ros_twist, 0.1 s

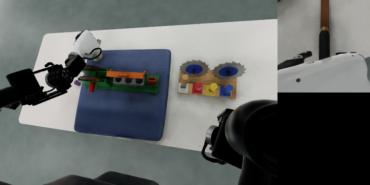R 231 -357 43, 38 3 -92, -44 -87 -21, 46, tips -36 111 224, -29 173 204, -40 120 159, -60 125 150, -80 130 142. L 543 256 164, 29 40 -87, 83 -56 2, 89, tips 34 87 227, 23 195 200, 41 123 159, 61 128 151, 82 135 145. Camera 228 -136 745, 22 23 -95, 14 -97 -20

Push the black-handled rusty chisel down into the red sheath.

right_twist: {linear: {x: 0.000, y: 0.000, z: 0.000}, angular: {x: 0.00, y: 0.00, z: 0.00}}
right_gripper: {position: 0.044}
right_thumb: {thumb_x: 0.000, thumb_y: 0.000, thumb_z: 0.000}
right_index: {index_x: 0.000, index_y: 0.000, index_z: 0.000}
right_middle: {middle_x: 0.000, middle_y: 0.000, middle_z: 0.000}
right_ring: {ring_x: 0.000, ring_y: 0.000, ring_z: 0.000}
right_little: {little_x: 0.000, little_y: 0.000, little_z: 0.000}
left_twist: {linear: {x: -0.035, y: 0.016, z: 0.043}, angular: {x: -0.29, y: 0.24, z: -0.02}}
left_gripper: {position: 0.093}
left_thumb: {thumb_x: 0.000, thumb_y: 0.000, thumb_z: 0.000}
left_index: {index_x: 0.000, index_y: 0.000, index_z: 0.000}
left_middle: {middle_x: 0.000, middle_y: 0.000, middle_z: 0.000}
left_ring: {ring_x: 0.000, ring_y: 0.000, ring_z: 0.000}
left_little: {little_x: 0.000, little_y: 0.000, little_z: 0.000}
